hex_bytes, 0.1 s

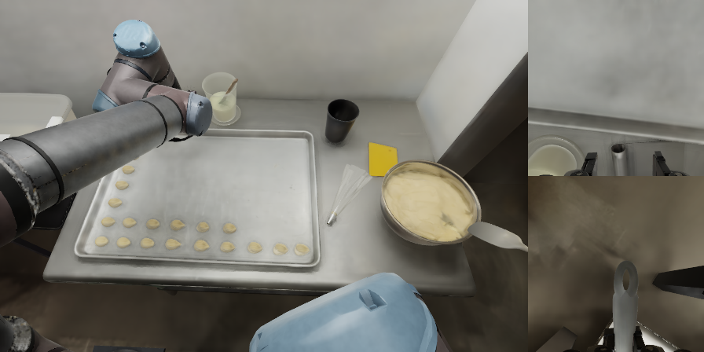R 539 475 100, 5 100 -7, -86 0 -51, 17. L -256 605 598, -3 95 32, -100 -1 -8, 50. Camera 752, -1 85 53, 100 1 0

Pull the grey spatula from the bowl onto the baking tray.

800800800800800800FFF78D8069257F87F57C06D8
